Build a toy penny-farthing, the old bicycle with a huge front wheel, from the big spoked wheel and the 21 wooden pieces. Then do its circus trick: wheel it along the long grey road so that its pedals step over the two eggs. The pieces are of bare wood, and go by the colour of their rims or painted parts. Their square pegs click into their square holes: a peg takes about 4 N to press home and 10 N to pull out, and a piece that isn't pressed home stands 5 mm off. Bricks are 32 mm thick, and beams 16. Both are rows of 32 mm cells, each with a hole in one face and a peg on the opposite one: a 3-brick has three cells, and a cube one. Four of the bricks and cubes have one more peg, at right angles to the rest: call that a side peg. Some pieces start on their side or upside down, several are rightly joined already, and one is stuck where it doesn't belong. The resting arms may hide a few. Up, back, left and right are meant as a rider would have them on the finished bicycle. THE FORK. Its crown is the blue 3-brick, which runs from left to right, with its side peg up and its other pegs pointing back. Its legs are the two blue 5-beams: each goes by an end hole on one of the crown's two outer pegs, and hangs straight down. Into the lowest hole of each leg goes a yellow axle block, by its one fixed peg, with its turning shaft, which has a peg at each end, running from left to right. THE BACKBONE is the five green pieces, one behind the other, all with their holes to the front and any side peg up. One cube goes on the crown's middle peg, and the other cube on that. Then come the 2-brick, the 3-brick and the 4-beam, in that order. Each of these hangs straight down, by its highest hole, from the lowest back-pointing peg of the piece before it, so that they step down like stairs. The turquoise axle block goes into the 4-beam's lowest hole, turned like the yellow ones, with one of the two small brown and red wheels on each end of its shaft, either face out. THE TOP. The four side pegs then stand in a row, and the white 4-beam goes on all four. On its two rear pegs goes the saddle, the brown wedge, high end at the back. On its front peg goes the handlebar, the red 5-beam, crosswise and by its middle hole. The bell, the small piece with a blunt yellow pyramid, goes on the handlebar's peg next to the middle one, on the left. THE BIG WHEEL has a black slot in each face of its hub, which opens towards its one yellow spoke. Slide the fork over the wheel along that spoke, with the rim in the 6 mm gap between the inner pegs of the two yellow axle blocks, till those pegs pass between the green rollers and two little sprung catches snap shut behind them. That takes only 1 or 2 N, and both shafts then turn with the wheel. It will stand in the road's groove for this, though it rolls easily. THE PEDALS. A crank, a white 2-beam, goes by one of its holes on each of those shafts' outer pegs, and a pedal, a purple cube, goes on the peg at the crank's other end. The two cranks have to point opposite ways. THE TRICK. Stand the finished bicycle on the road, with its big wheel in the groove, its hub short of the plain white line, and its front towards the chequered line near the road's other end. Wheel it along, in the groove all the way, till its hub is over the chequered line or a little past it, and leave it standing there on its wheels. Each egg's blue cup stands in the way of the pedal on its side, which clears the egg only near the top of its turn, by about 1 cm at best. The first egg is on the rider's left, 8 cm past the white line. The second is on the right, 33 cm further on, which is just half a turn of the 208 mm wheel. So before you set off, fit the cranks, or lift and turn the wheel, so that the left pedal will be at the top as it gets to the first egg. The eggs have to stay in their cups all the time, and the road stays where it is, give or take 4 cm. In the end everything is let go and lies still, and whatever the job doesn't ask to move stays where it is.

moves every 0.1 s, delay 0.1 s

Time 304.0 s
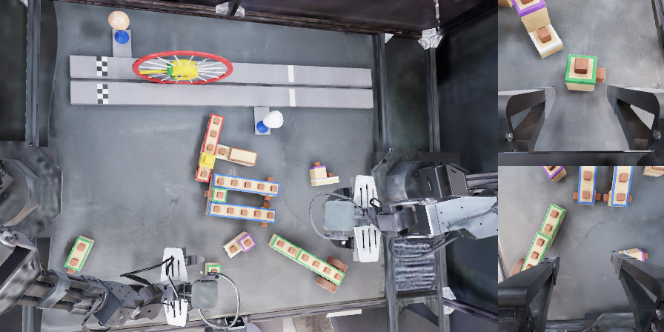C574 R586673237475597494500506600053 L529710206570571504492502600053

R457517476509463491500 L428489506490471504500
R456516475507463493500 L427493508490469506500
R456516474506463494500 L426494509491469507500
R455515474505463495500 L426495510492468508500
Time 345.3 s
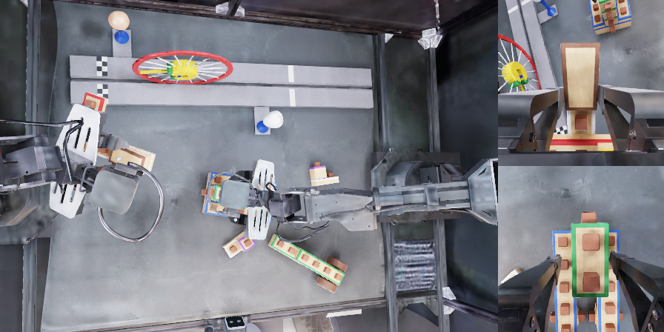C574 R540694250452587507515500599049 L490657267558581512525469592031

R498491502
R499494501
R499496500
R500498500
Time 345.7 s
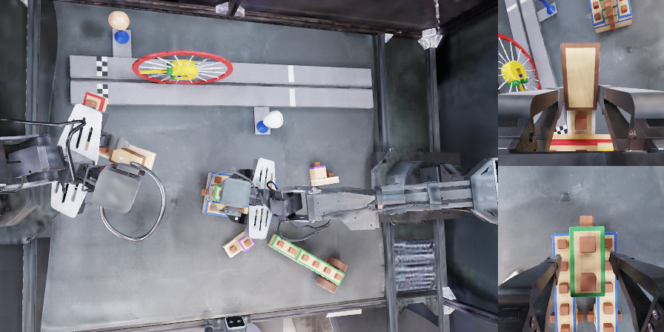C574 R540692250451587507515500599049 L490658267557581512525469592031

hold
hold
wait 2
R495509501
R490517503
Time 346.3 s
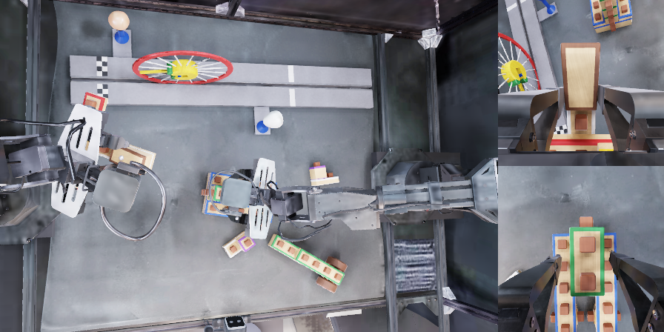C574 R539692250450586507515500599049 L490658267557581512524469592031

R488524504501501500500
R488527503
R493521502
R497514500
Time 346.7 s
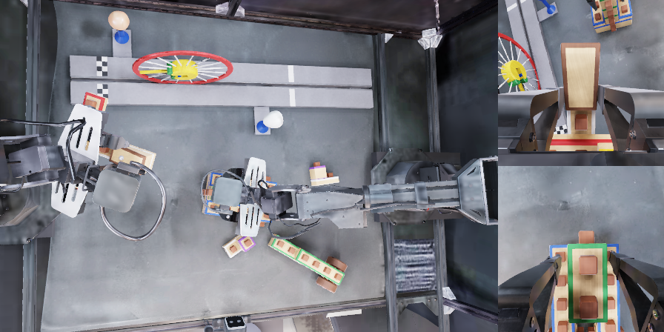C574 R535697251449585508515500599049 L490658267557581512524469592031

R500509500
R500508501
R501508501
R501508500
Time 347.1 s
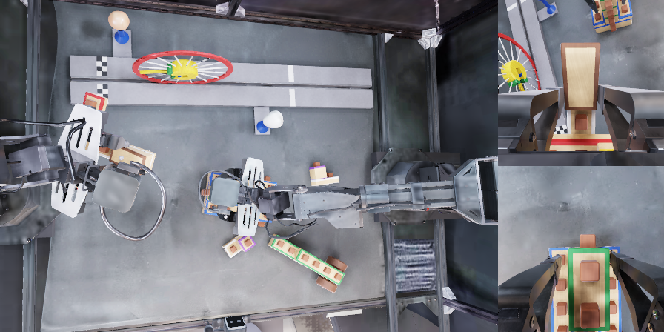C574 R535697251449585508515500599049 L490658267557581512524469592031

R501506500500500499460
R501504501500500499460
R501503500500500499464
R501503500500500499471
